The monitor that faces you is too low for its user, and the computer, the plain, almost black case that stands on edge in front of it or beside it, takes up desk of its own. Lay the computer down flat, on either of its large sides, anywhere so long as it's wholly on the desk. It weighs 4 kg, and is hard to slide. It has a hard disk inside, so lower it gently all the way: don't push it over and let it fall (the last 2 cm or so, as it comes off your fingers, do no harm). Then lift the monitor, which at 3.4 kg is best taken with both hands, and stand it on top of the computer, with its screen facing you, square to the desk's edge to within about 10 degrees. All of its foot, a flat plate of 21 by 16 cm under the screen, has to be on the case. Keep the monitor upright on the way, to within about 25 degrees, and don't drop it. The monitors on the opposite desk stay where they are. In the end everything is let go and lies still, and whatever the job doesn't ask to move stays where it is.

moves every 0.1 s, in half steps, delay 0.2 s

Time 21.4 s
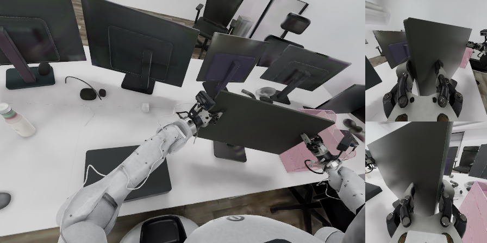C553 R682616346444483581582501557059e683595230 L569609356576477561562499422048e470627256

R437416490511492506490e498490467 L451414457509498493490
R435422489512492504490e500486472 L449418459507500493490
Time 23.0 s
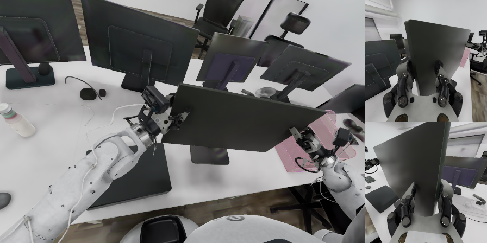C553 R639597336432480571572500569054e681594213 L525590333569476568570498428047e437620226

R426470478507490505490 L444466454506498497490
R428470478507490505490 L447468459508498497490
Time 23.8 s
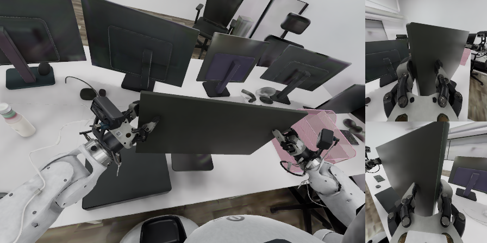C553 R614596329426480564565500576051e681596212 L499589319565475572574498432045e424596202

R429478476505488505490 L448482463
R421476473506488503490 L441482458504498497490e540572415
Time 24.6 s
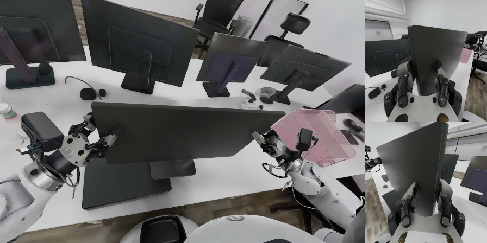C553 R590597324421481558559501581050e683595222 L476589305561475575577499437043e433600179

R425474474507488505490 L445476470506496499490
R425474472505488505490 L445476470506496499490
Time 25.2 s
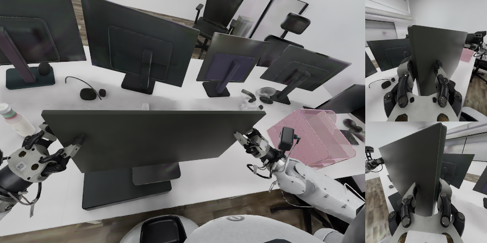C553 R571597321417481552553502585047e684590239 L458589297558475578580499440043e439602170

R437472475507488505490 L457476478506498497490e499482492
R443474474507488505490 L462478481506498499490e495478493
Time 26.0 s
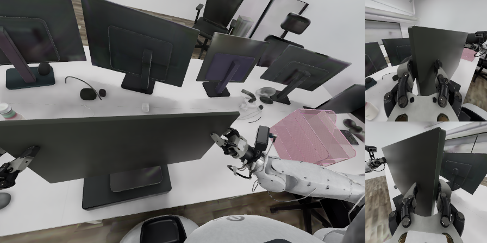C553 R550598317413481545546502589045e676580266 L439591289554475581583499444043e440599167

R490496487507496505490 L506502501
R492494487507496505490 L508498501506502499490e489482505
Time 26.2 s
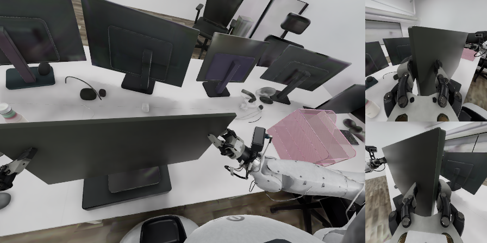C553 R549600317413481545545502589045e674580268 L437593288553475581583499445043e440599167

R493496489505496505490 L510498501e487474504
R495496491 L512498504
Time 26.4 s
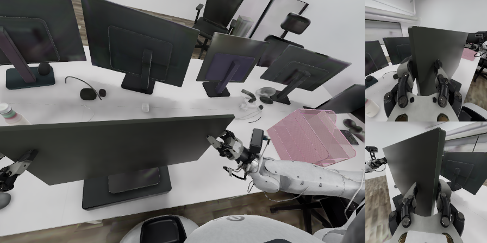C553 R549601317413480545545501589045e674580269 L437594288553474581583499445043e440599167

R495500493e490488513 L512502504
R495506493e490486515 L512506504
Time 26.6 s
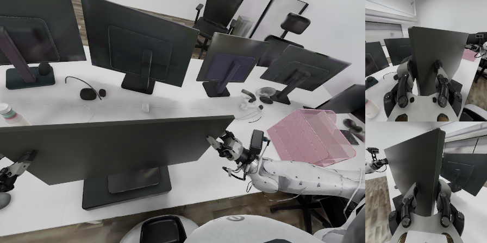C553 R548601316413478544545500590045e673580270 L437595288553472581584500445044e439596167

R495508495 L512508504e485468506
R494512497 L512512504e483460508
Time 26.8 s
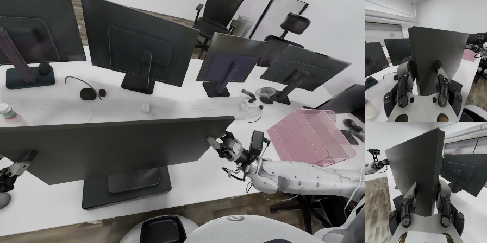C553 R548601316413477543544501590044e673580271 L437595288553472580584500445044e438596168

R494516497 L514518504
R495518495 L512518502
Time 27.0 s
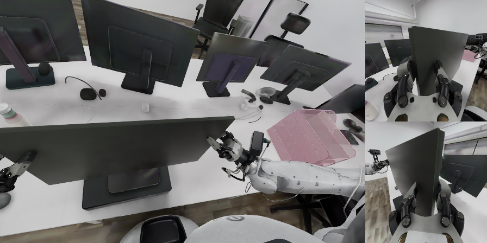C553 R548601316413476543544500590044e672579272 L437595287553470580584500445044e437594168

R494518497 L512518504e493482505
R494518497 L512516504494502501490e491482505
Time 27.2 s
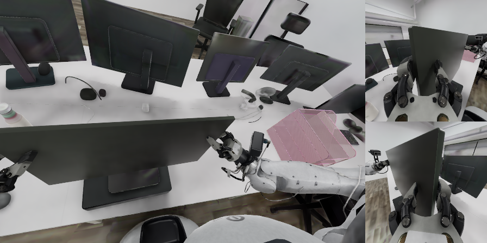C553 R548601316413475543544500590044e672579272 L437595287553470580583500445044e437592168

R494516497497498494490 L512518504494502501490
R494516497497498494490 L512516504496502503490
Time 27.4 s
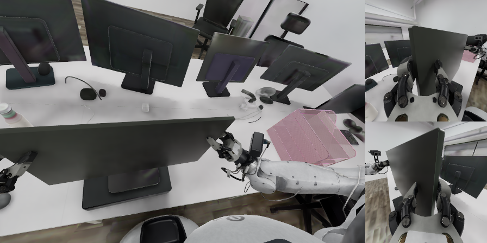C553 R548601315413474542544500590044e672579272 L437595287553469579583500445044e436591169

R494518497497498494490 L512516504496502503490
R494518497 L512516504496502503490
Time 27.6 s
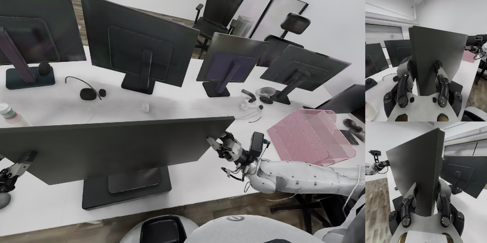C553 R548601316413474542544500590044e672579272 L437595287552469580583500445044e436590169

R494518497 L512516504496502503490
R494518497 L512516504496502503490
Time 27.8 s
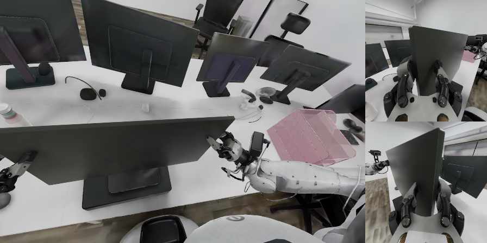C553 R548601316413475542544500590044e672579272 L437595287552469580584500445044e436590169

R494516497 L512516504496502503490
R494516497 L512516504496502503490
R494518497 L512516504496502503490
R495518495 L512516504496502503490
R495518495 L512516504496502503490
R494518497499498496529 L512516504496502503532
R494518497499498496529 L512516504496502503532
R498512498498500498523 L512514504496502501526
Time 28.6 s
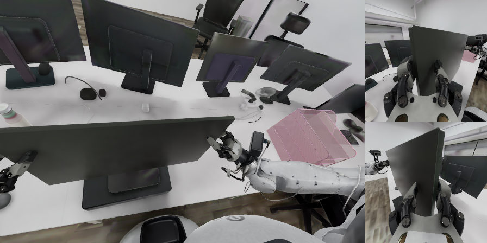C553 R548602316413475542544500590046e672579273 L437595287552470580583500445046e436590169

R502502502500502498506 L504506501498502500508
hold
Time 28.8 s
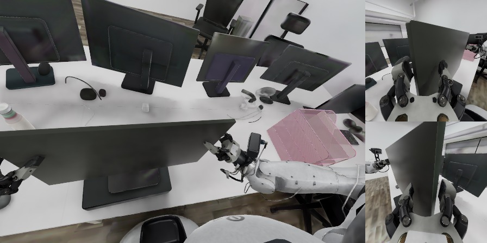C553 R547604315412477542543500590068e671579273 L438596288553472580583500444070e436590169

hold
hold
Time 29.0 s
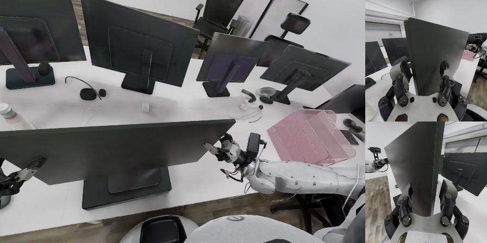C553 R548604315412478542543500590071e671579273 L439597288554472579583500444074e436590169

R509506495500500500528 L495502493500500500526
R517516492500500500528 L490506485500500500526
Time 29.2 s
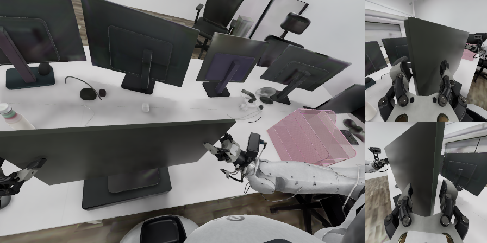C553 R548604315412478542543500590071e671579273 L438597288554472579583500444074e436590169

R532534486500500500519 L478510471500498500517
R545548480 L471512460e503478490
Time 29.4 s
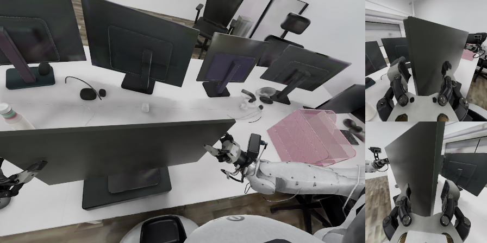C553 R549605314412477542543499590088e672580272 L438597287554472579582500443090e436590169

R536542489 L476508471e496468497
R532538490e508502487 L479514475
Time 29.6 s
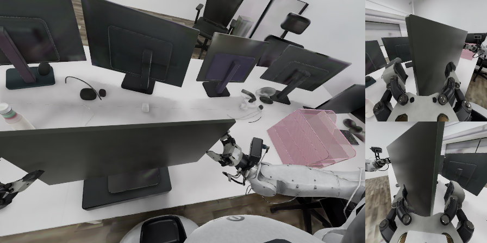C553 R552608312412477541542499591099e674581269 L436598284554472579583500444099e437590168

R532536486e506500489 L479512473
R532538488 L477508473
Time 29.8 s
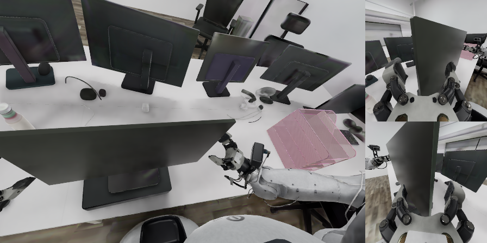C553 R555612311412477542543499590100e675582267 L434599281554472579583500444100e437587167

R527528494 L483506478e496482501
R521524495 L486506482e494476503
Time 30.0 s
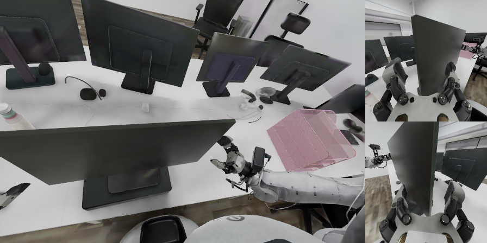C553 R558614309412477541543499590100e676582266 L433600279554472579583500444100e437587166

R519522494 L490510487
R515518494 L489504488
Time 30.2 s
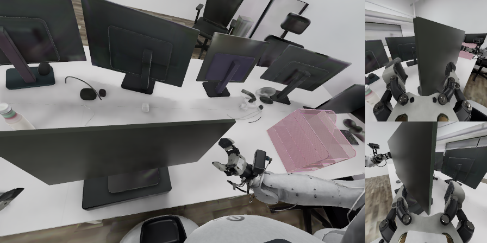C553 R561617308412477542543499590100e677583264 L431601276553471580583500444100e437586166

R512514498 L491502491
R510514497e497496506 L491502491
